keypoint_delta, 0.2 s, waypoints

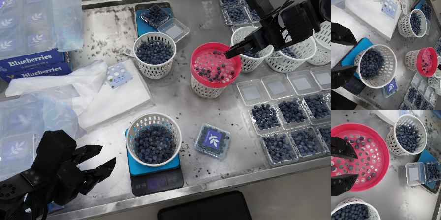R 242 608 505, -36 87 33, 75 6 65, 32. L -148 555 118, 40 77 50, 79 0 -62, 44. Camera 826, 1 91 41, 100 -1 0

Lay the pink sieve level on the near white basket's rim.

R534514535508503505504502496 L500500500503500497496500502
